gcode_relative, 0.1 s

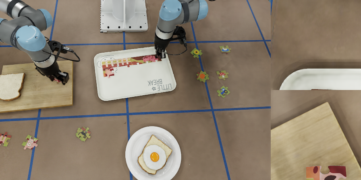R 426 -325 28, 0 -1 -100, 39 92 -1, 57. L 303 163 17, 0 0 -100, 99 11 0, 0. Camera 852 -40 828, -41 8 -91, 8 100 5

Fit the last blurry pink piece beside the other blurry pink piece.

T1 G91 G1 X0.0 Y0.0 Z0.0 A0.0 B0.0 C0.0 S52.1
